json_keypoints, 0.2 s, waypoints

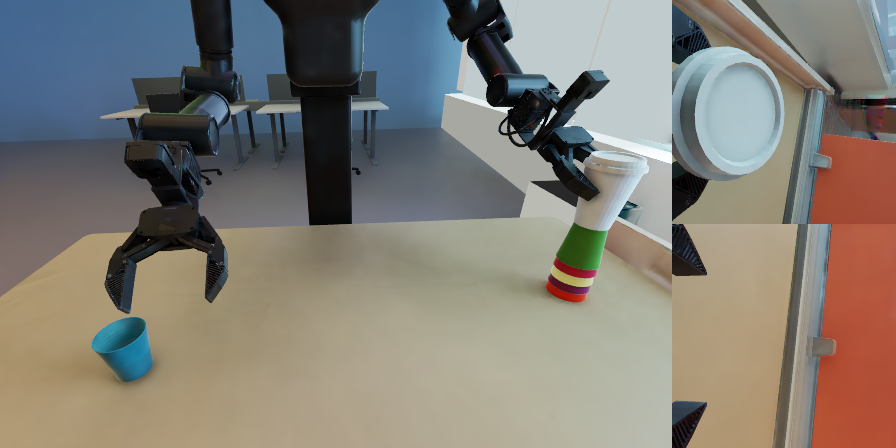R 484 -226 172, 81 12 -57, 15 -99 2, 103. L 277 522 238, 84 22 -50, 25 -97 0, 78. Camera 806 -2 466, -89 2 -45, 3 100 -3
{"right": {"points": [386.4, -240.3, 241.0, 474.4, -165.5, 171.5, 493.4, -287.0, 173.5]}, "left": {"points": [176.9, 496.0, 298.0, 289.7, 474.8, 237.9, 264.8, 569.7, 237.6]}}

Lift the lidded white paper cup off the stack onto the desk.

{"left": {"points": [176.8, 496.1, 308.8, 288.3, 480.0, 248.7, 266.0, 564.6, 248.4]}}
